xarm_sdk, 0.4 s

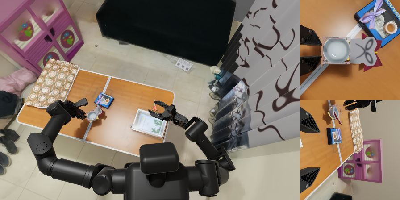R 449 3 242, 54 78 -32, 82 -57 -1, 69. L 428 517 106, 8 -16 -98, -89 -45 0, 23. Camera 32 32 1317, 39 -1 -92, -1 -100 1
right.set_servo_cartesian([448.7, 2.7, 241.8, -178.0, -71.5, 53.2])
right.set_gripper_position(545)
left.set_servo_cartesian([428.2, 516.7, 105.6, 179.9, -10.6, -63.5])
left.set_gripper_position(180)

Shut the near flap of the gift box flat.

right.set_servo_cartesian([448.6, 3.0, 241.7, -177.9, -71.5, 53.2])
right.set_gripper_position(554)
left.set_servo_cartesian([447.0, 478.2, 76.2, 179.9, -2.1, -64.1])
left.set_gripper_position(172)
